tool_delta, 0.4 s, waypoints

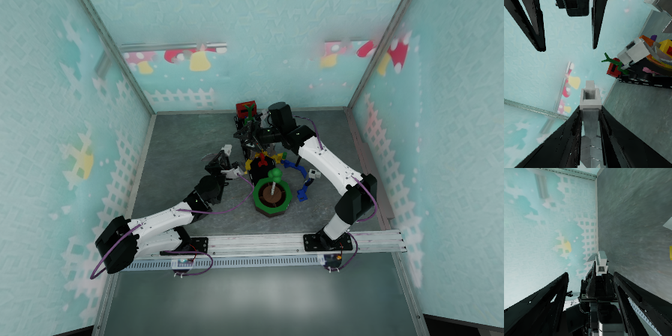R -51 642 468, -91 40 13, 40 91 -3, 60. L -120 697 441, 13 -1 99, 38 92 -5, 22. Camera 953, -1 88 48, 100 1 0

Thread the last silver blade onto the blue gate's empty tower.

R501504503499500501500 L503492500502501498478
